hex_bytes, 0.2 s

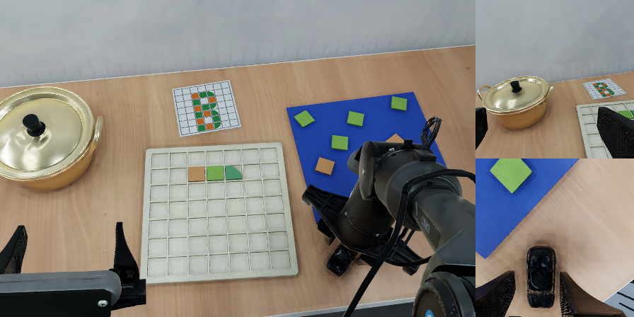R 155 627 235, 0 100 3, 78 2 -62, 43. L -184 489 193, -12 22 97, 99 14 9, 99. Camera 655, 0 86 52, 100 0 0

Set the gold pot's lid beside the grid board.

8177E77468008008008E08857EE81E7E772E7FC676
